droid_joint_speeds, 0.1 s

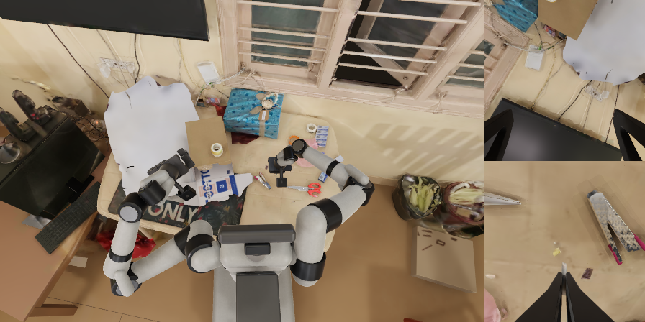R joints -51 44 -62 -94 -53 -46 -56, 421 -123 75, 6 6 -100, -2 100 6, 3. L joints 41 73 126 -140 30 -35 -92, 280 254 468, 77 2 -63, -35 85 -40, 89. Camera -153 21 1267, 47 2 -88, -1 -100 -2

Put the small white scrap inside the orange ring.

[0.04, 0.10, 0.11, 0.04, 0.32, 0.47, -0.05, 1.00, 0.00, 0.00, 0.00, 0.00, 0.00, 0.00, 0.00, 0.01]
